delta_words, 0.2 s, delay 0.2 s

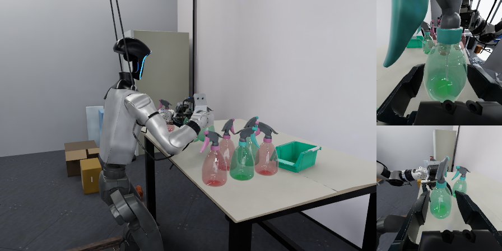R 24 226 1230, -25 8 97, 97 1 25, 51. L 8 288 1291, 56 12 -82, -83 -1 -56, 74. Camera 409, 0 22 98, 100 0 0

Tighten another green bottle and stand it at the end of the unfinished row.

R left 11 down 6 away 44 tipright 1 open 2 L right 0 tipaway 0 close 40
